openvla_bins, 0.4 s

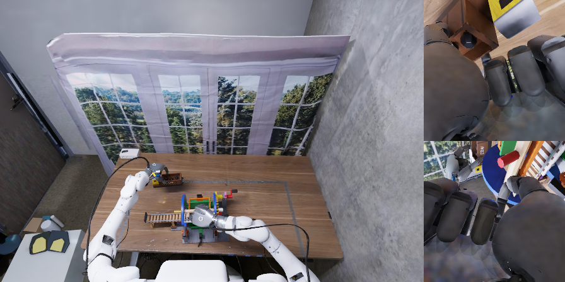R -71 374 1121, -12 -3 99, 87 49 12, 0, tips -62 -159 218, -63 -163 221, -35 -148 128, -15 -150 123, 1 -156 117. L -288 237 1387, 15 69 70, -12 -69 71, 53, tips -63 139 222, -63 205 222, -27 155 120, -5 155 118, 13 161 109. Camera 1312, -1 -70 -71

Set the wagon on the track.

128 128 128 128 128 128 0 128 128 128 128 128 128 128 128 128 128 128 128 128 128 128 123 151 87 129 132 130 27 128 128 128 128 128 128 128 128 128 128 128 128 128 128 128
